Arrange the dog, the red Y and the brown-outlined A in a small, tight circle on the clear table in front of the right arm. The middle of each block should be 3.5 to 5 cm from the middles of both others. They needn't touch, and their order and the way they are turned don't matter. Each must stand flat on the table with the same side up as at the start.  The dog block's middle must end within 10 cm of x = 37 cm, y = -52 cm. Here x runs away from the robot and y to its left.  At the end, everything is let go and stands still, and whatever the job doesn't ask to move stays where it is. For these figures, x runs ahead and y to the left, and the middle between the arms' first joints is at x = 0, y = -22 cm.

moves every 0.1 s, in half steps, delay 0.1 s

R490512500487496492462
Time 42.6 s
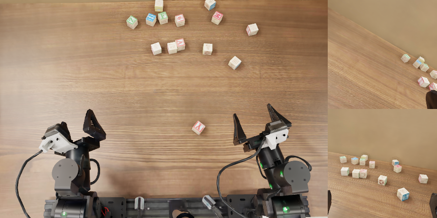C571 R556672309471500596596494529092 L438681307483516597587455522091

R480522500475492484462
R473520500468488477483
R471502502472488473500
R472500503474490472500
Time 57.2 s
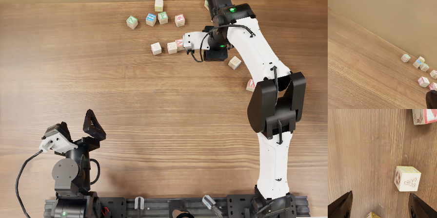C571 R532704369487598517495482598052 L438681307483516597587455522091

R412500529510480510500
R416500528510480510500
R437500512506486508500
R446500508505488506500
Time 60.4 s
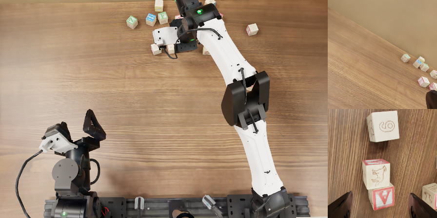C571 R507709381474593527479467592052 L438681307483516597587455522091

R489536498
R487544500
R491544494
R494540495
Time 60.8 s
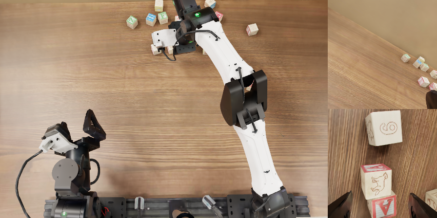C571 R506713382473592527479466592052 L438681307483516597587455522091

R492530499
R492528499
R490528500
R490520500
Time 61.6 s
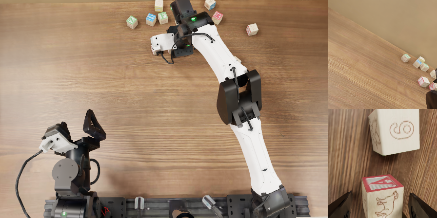C571 R505720383474593526478468592052 L438681307483516597587455522091

R494500499
R493500498
R495500496
R493500498
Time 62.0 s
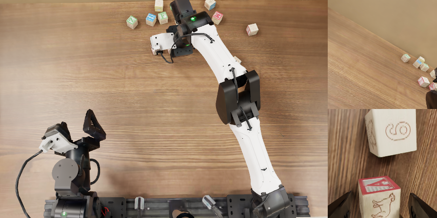C571 R505720383474593526478468592052 L438681307483516597587455522091

R496500498
hold
hold
hold
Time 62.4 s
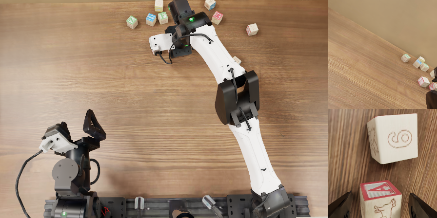C571 R504720383474593526477468592052 L438681307483516597587455522091

hold
hold
hold
R500500500500500500460
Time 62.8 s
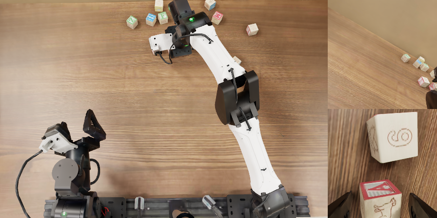C571 R504720383474593526477468592052 L438681307483516597587455522091

R500500500500500500460
R502502499500500500467
R502504496497500500467
R502506496497500500467
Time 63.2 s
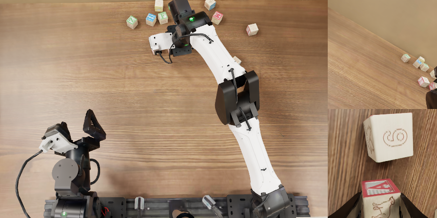C571 R504720384474593527477467591033 L438681307483516597587455522091

R500492493
R497478490
R497454480
R494430472
R503408448
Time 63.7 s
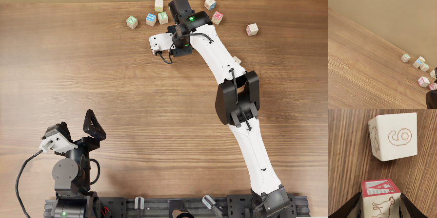C571 R504719382475594525477469592033 L438681307483516597587455522091

R512386429505500504490
R506388455512502506490
R499406488516502508490
R494444505512502506490
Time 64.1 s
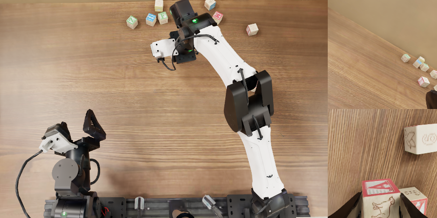C571 R506710371476594522475472593033 L438681307483516597587455522091

R497472500505502504490
R497474500505502504490
R496474501505502504490
R495468504506502505490
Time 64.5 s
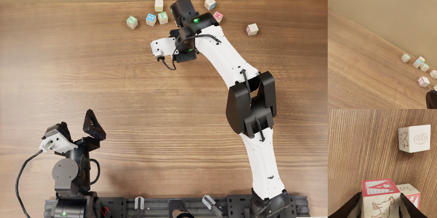C571 R507709371476594523476471593033 L438681307483516597587455522091

R495464506506502505490
R495472504505500504490
R497486502
hold
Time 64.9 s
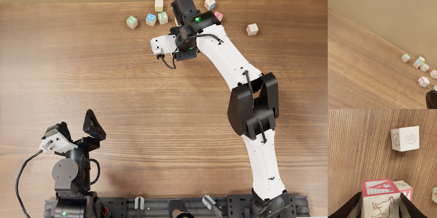C571 R506705372474593526477468592033 L438681307483516597587455522091

hold
hold
R526496491498506501490
R554492482497510500490
R577488472494514499490
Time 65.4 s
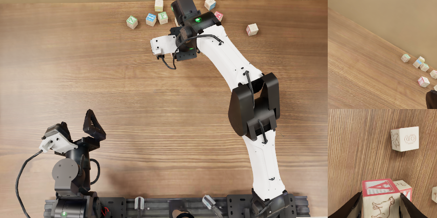C571 R507705370474593526477468592033 L438681307483516597587455522091

R592484479496518501490
R601490482496520501490
R598498477494520502490
R592504473493518500490
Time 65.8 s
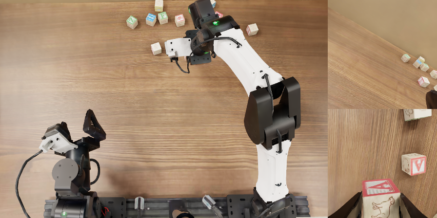C571 R519702366477593527485469594033 L438681307483516597587455522091

R590506470491518502490
R590508473492518503490
R590508473494518502490
R591508472494518502490
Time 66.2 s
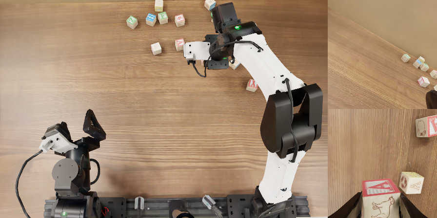C571 R533701361479594526494472596033 L438681307483516597587455522091

R587510470492516503490
R588510471492516503490
R587510470494514502490
R586512468494512502490
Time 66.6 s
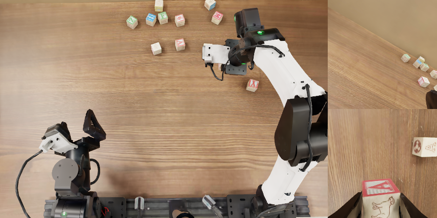C571 R547701357482595526504474597033 L438681307483516597587455522091

R586510468494512502490
R587510470494512502490
R586512468494512502490
R585516464491512502490
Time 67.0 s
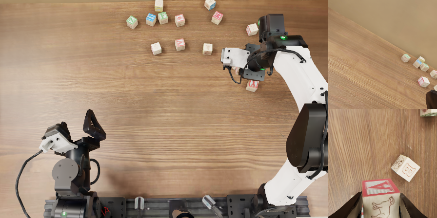C571 R561701352484595526513476596033 L438681307483516597587455522091

R584518462491512502490
R577520462491510502490
R554518469492506503490
R544520472492504503490
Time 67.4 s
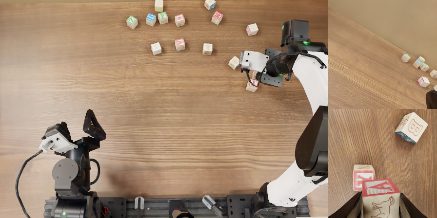C571 R575702349486596526521477595033 L438681307483516597587455522091

R538522471492504503490
R538524471492504503490
R536520475492504503490
R530518480494504502490
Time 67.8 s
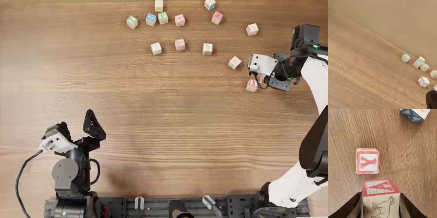C571 R580704346487596525525479595033 L438681307483516597587455522091

R526516481495502504490
R523518480495502504490
R521518482495502504490
R521516484
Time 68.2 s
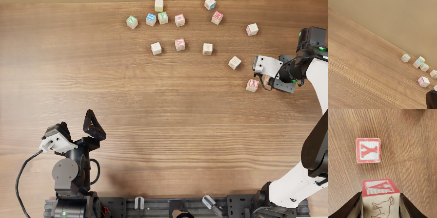C571 R584705345487596524527480594033 L438681307483516597587455522091

R521514484497502502490
R516514485
R510514487
R508512491
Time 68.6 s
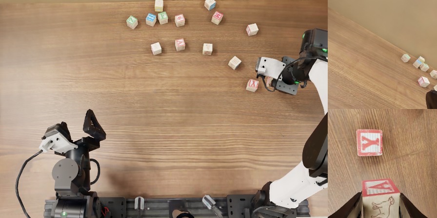C571 R586705344488596524528480594033 L438681307483516597587455522091

R508510491
R508510491
R508510491
R504510492
R501508494
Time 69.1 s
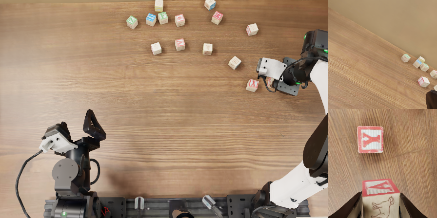C571 R587706343487596523528481594033 L438681307483516597587455522091

R500506497
R500504500
hold
hold
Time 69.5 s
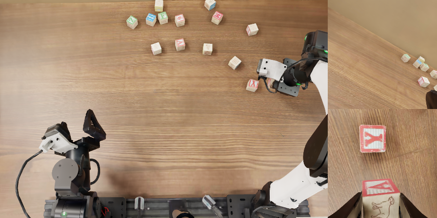C571 R587706343487596523528481594033 L438681307483516597587455522091

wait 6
R496522495
R496540491
R494538485
R490538487494500502490
R491538494
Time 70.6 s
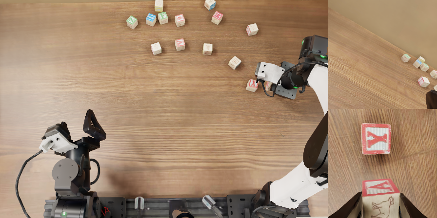C571 R587710342487596524528480594033 L438681307483516597587455522091

R490538493494500502490
R487536492494500502490
R488530497
R488528497
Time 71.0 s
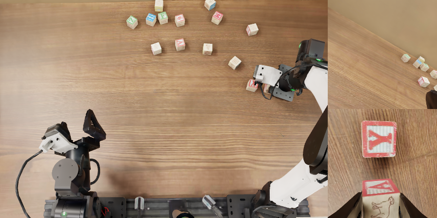C571 R587714342487596524528480594033 L438681307483516597587455522091

R485528496
R485524496
R483520500
R484520505
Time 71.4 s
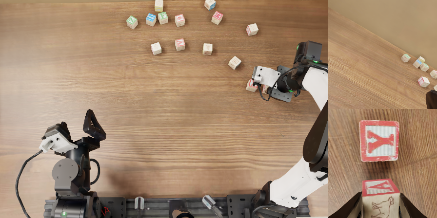C571 R586717342487596524528480594033 L438681307483516597587455522091

R485518506
R486514505
R489506506
R490504507
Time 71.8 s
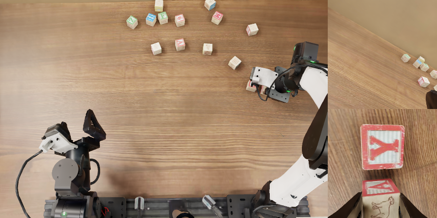C571 R585719342486596523528482594033 L438681307483516597587455522091

R490504507
R492504506
R494502505
R494502505
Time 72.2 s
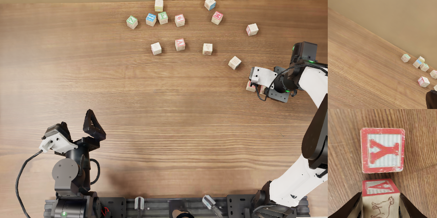C571 R585719343486596523528482594033 L438681307483516597587455522091

R496502505
hold
hold
hold
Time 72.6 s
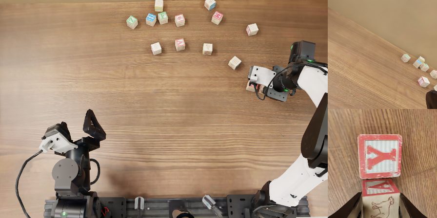C571 R584719343486596523528482594033 L438681307483516597587455522091

hold
R502500499499500498522
R502500499499500498522
R502500499499500498519
R503494500
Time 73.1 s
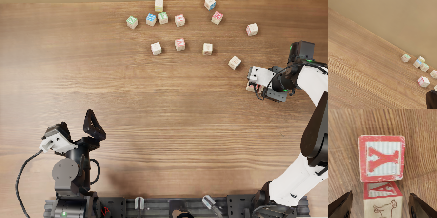C571 R584720343486597522528483594053 L438681307483516597587455522091

R503492500
R503492500
R504474509
R503454518
R504410525
